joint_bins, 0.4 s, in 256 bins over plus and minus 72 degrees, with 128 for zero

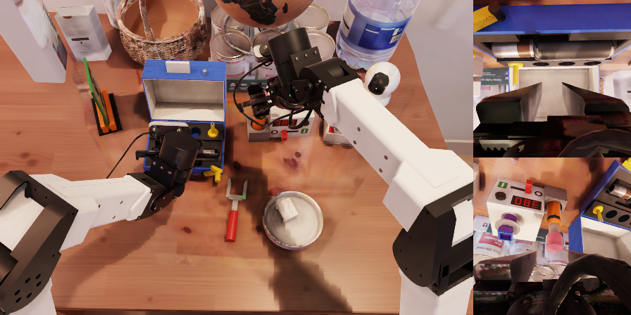R joints 26 120 110 -44 4 4, 485 -63 177, 54 21 -81, -36 93 1, 43. L joints -33 110 54 21 -26 -17, 446 119 72, 85 0 -52, 1 100 2, 24. Camera 4 -3 778, 49 1 -87, 3 -100 1

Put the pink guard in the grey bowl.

129 130 132 126 128 129 128 129 127 127 128 129 128 69
